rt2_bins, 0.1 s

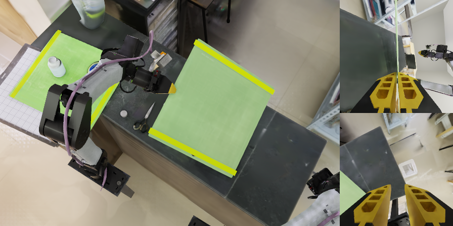R 278 -393 180, 27 -13 -95, -43 -90 0, 26. L 330 130 178, 27 -88 -39, -18 -44 88, 2. Camera -19 -69 1009, 31 18 -93, 51 -86 0

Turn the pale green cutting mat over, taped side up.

0 128 128 128 128 128 128 181 133 129 121 127 134 126 255
